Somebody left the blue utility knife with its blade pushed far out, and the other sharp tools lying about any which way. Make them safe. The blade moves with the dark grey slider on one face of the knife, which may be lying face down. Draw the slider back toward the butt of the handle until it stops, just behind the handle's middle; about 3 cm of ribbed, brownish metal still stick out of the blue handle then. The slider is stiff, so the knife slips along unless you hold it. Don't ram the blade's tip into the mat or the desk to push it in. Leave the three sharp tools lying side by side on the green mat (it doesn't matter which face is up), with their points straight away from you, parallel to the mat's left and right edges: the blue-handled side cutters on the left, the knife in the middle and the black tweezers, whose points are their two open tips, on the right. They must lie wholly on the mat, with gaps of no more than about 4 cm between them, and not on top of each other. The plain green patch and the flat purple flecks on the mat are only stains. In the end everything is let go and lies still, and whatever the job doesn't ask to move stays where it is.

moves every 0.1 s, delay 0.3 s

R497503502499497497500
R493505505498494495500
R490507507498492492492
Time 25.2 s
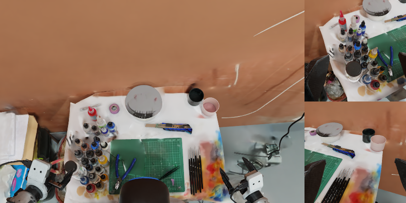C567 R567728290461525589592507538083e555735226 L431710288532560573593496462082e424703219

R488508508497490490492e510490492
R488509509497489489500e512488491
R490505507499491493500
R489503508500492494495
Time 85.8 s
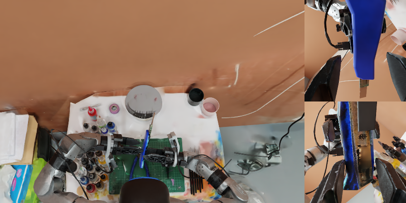C567 R494730297403480511490580559035e569727262 L496725303596529499479572566053e425709271

L506504498
L503503499
L502502499
L501502499499501500460
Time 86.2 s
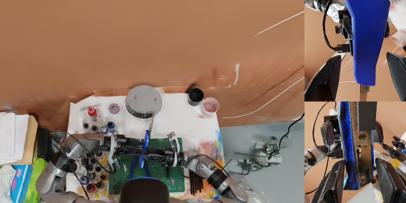C567 R494730297403480511490580559035e569727262 L498726303596529499479572565053e426710271

L501501499499501500460
L500501499499500500462
L501500498499501500469
L501500498500501500469
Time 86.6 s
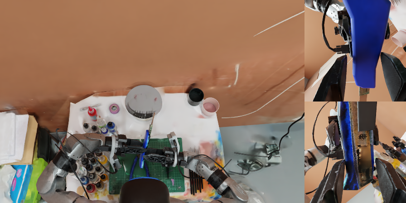C567 R494730297403479510489580559035e569727262 L498726303596530500478572565032e426710272

L501500498499501500469
hold
hold
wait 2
R500500501500500500514
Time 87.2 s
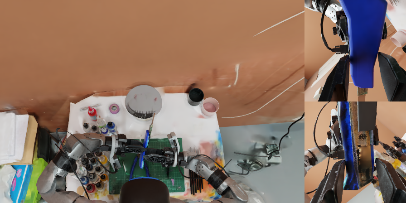C567 R494730297403480510489580559035e569727262 L498727303595530499478572565032e426710272

R500500501500500500512
R500500501500500500509
L499499502
L499499502
L499499502
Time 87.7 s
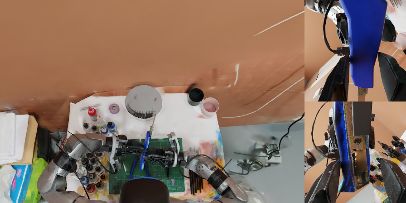C567 R494731297403481511490581558045e569727262 L499727302596529498479574564032e426710272

R506500499 L499499502
R512501499 L499500502
R516502499 L499500502
R516502500501500501500
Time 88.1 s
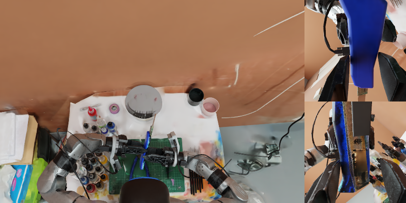C567 R495730297403480510490580559045e570726262 L499726302596529498479573565032e426710272

R513500503501499502491
R510498507502499502491
R508497508502499502495
R506496508
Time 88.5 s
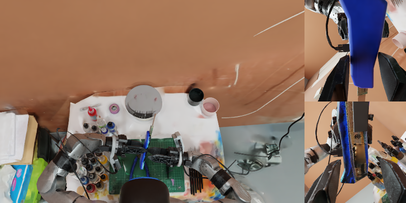C567 R499731298403478510488580559042e571725262 L499726302596529498479573565032e426710272

R505497507502499502500
R505496506
R504497505
R504497504501499501491
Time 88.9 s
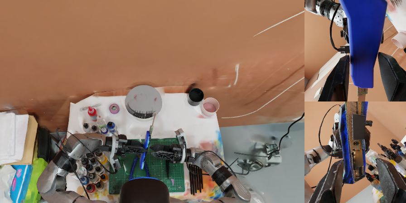C567 R501730300403476508486578561037e570725263 L499726302596529498479573565032e426710272

R504498505501499501491
R504498505501499502495
R503497504
R503497504501499501500
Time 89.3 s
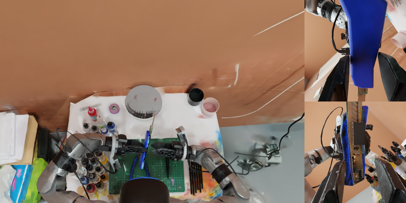C567 R502729302404475507484577562029e570724265 L499726302596529498479573565032e426710272

R503497505502499501500
R503497505
R503497505501499501500
R503497504501499502500
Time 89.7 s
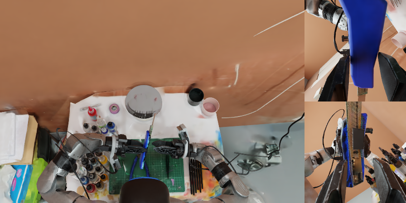C567 R503728304404473506482576563029e569724266 L499726302596529498479573565032e426710272

R503497505
R503497505501499501500
R502497504
R501499502
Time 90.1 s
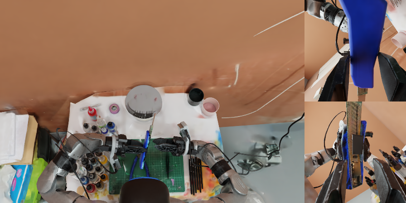C567 R504727306404471505480574564029e568724268 L499726302596529498479573565032e426710272

hold
hold
hold
R500497500
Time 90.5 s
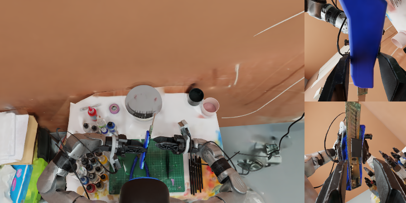C567 R504727306405471504480574564029e568724269 L499726302596529498479573565032e426710272

R498496501
R497495501
R497494502
R497493501
R497493502
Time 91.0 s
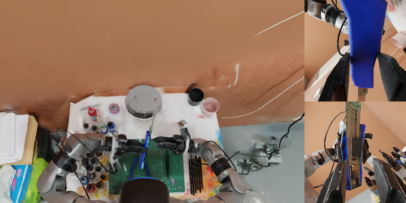C567 R503727306404472504480574564029e568724269 L499726302596529498479573565032e426710272

R496493502
R496493502
R496493501
R496494501
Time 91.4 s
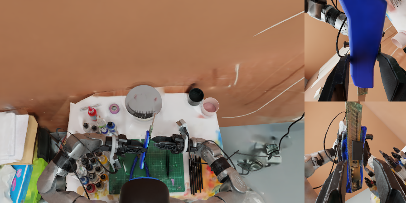C567 R502726307404472504481574564029e568724270 L499726302596529498479573565032e426710272

R495494501
R496495501
R496495501
R496495501
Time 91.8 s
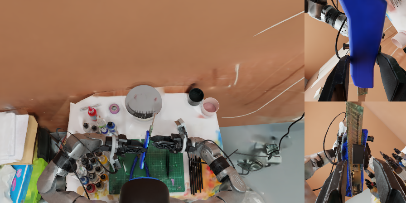C567 R500725307404472504481574564029e567724270 L499726302596529498479573565032e426710272

R495494501
R495495501e497505499
R494495500e496506499
R500500500500500500500
